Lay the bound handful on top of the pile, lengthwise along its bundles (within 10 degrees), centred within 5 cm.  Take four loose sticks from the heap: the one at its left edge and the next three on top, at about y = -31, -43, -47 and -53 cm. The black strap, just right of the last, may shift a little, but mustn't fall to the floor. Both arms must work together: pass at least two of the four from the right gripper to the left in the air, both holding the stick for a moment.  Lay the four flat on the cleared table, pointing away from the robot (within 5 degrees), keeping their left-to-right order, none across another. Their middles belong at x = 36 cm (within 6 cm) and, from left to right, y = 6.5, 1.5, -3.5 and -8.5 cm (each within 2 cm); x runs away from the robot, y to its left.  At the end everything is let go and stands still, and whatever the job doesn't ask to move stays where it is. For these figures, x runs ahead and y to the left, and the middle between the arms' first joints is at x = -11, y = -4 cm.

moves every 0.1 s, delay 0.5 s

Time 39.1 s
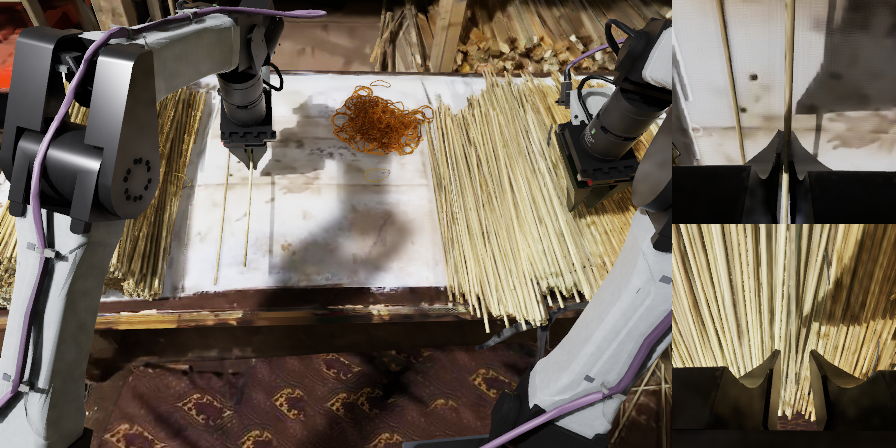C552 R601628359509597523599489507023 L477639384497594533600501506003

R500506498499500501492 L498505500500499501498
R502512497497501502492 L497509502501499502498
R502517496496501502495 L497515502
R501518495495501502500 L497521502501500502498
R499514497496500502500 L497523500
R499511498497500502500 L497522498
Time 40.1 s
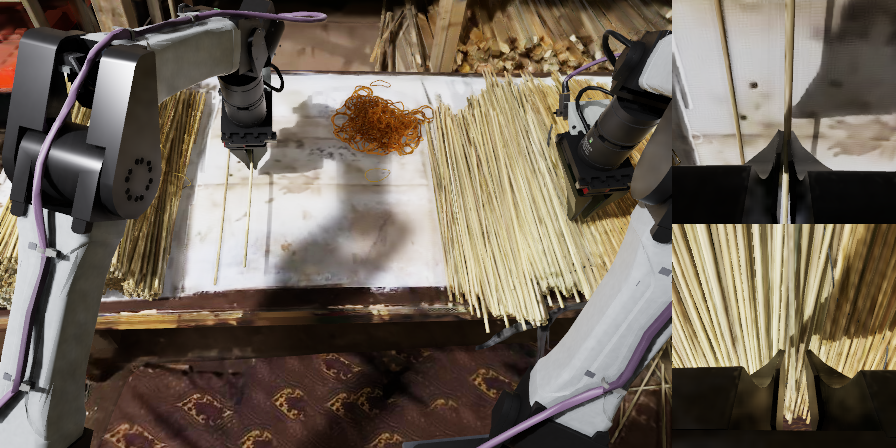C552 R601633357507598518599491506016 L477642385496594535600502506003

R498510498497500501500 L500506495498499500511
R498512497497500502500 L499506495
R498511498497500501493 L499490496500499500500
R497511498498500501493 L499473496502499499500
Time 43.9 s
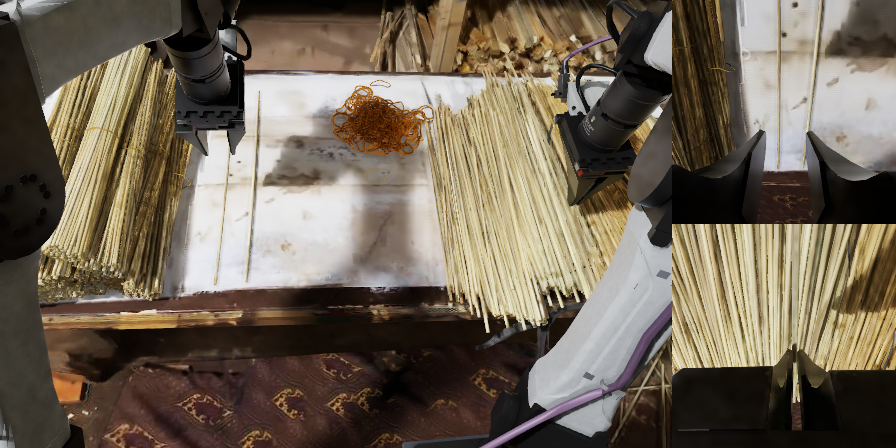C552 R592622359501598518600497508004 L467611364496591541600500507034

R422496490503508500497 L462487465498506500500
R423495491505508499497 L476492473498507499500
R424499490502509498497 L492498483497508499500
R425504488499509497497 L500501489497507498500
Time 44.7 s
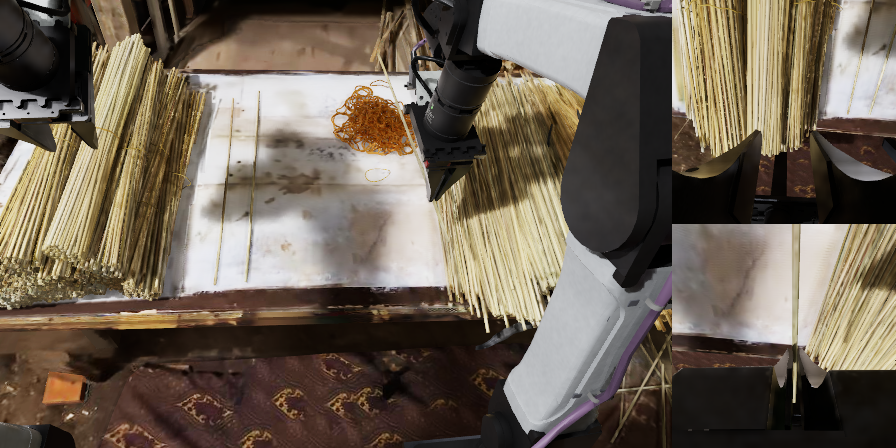C552 R536621353495599513599502516004 L436592342493588547599502511039

R447526500501508499497 L501506504
R453532502501508499497 L501504503
R465533503501507499497 L501504503
R473531504502506500497 L501504503
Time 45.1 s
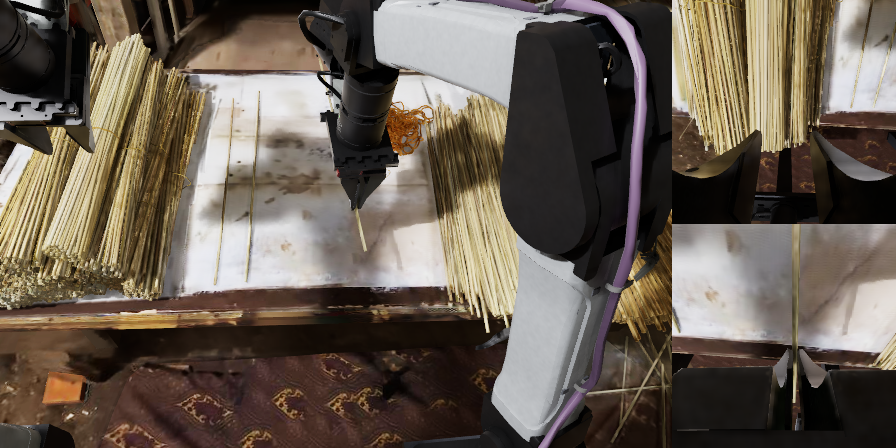C552 R510625351496599513599502515004 L436593342494589545600502509039

R486527504502505499497 L501504503
R494525502502504499497 L501504503
R499521500501503499497 L501504503
R501519497 L501503503
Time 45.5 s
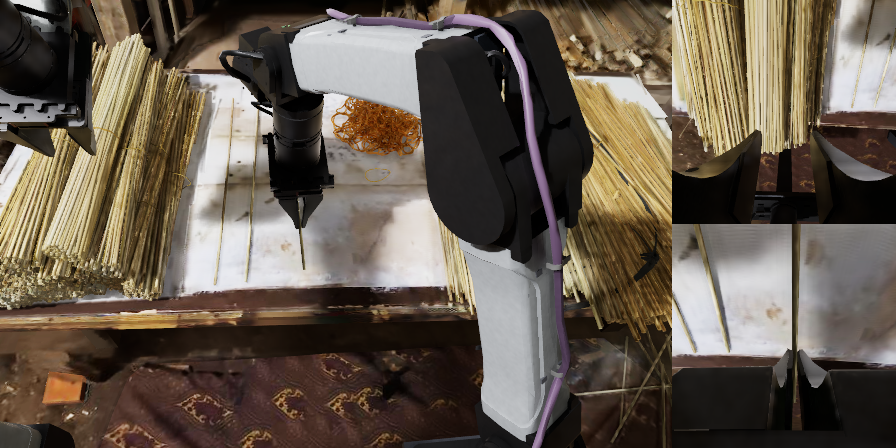C552 R495635348498600509599501512004 L436594342494589545600502509039

R500513498 L501501502
R499509498 L500500502
R501505501501500498521
R502503505502499498521
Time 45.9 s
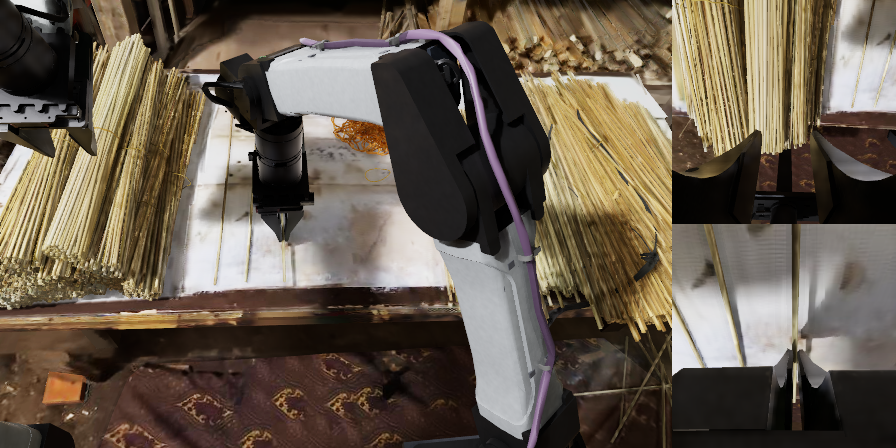C552 R492642349497599510600502509004 L436595342494590544600502509039

R502502504502499498517 L500499502
R502502504 L500499502
R501489498501500499500
R500476493500501500500 L500499502
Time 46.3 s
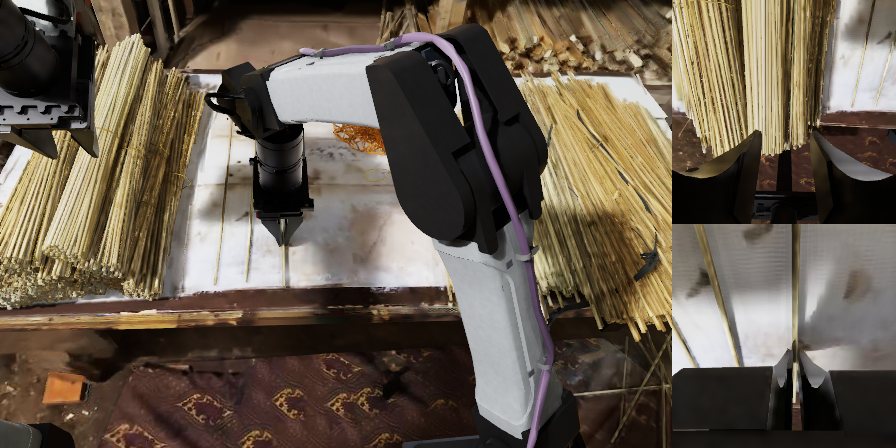C552 R491644349497599511600502509007 L437595343494590544600502509039

R506463496501500499500
R512451498502499497500 L500499502
R528448498503499496500 L499499502
R544449495503499494500 L499499502
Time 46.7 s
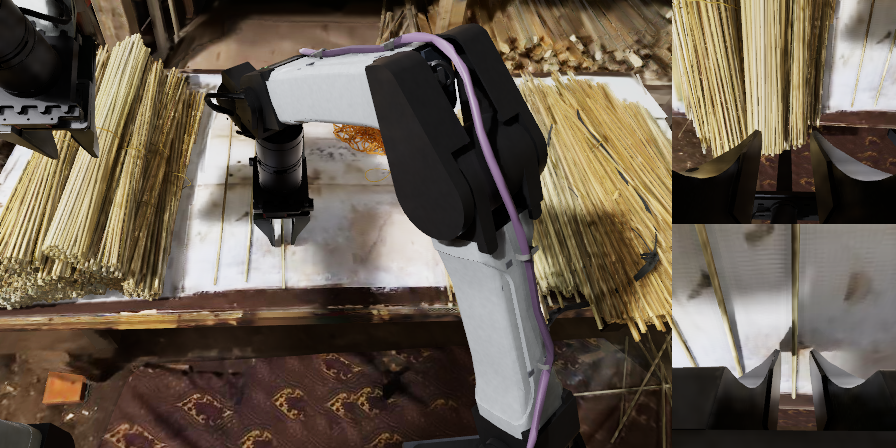C552 R491644350497599511600502509023 L437595343494590544600502508039

R566458494503499491500
R582468495503499488500
R587475499505499487500
R584477506509497488500
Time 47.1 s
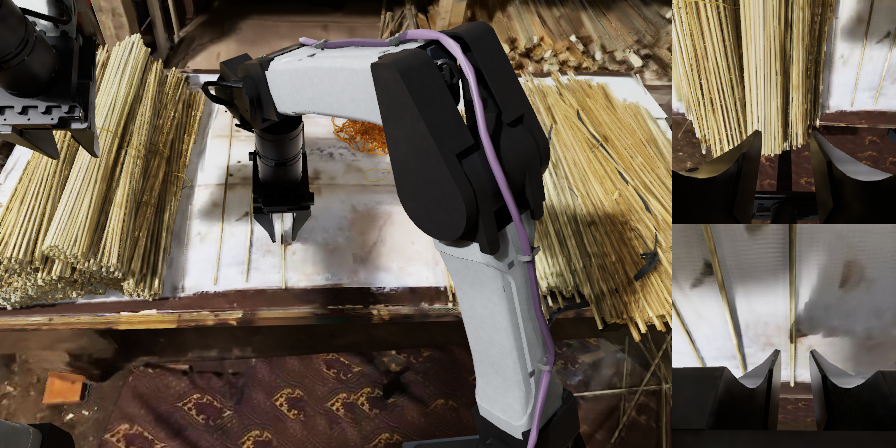C552 R492637349498599511600501510023 L437595343495590544600502508039

R583476506510496488500
R582475507510496488500
R582476508510495489500
R582478508509495489500
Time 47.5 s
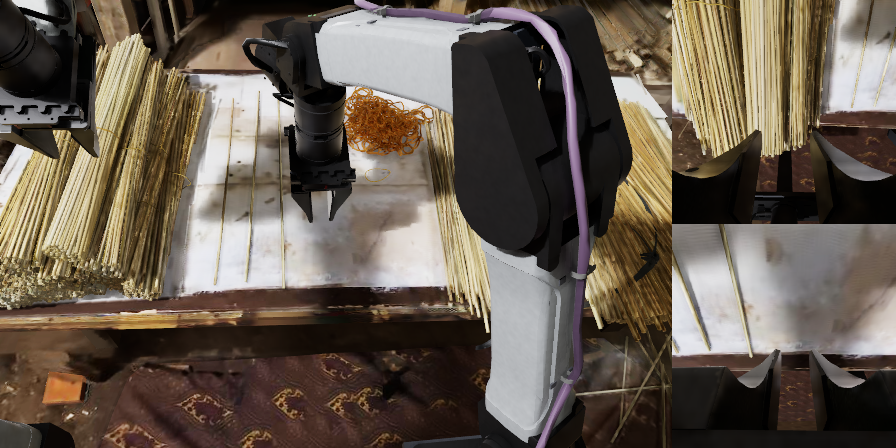C552 R511628350504599514600495508023 L437595343495590544600502508039

R580483507507494492500
R576485507506494496500
R575488507505494497500
R574489507505493499500
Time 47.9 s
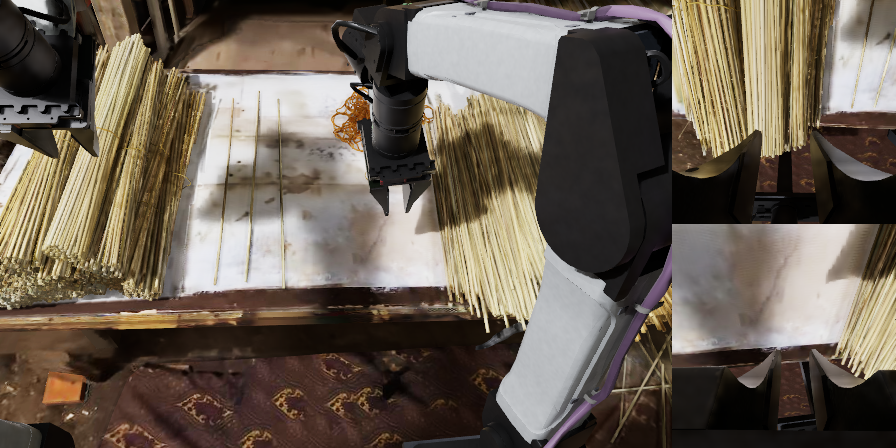C552 R537622351513597519599486507023 L437595343495590544600502508039

R573494511503492500500
R573497514502492500500
R571498517503492500500
R570500519503491500500
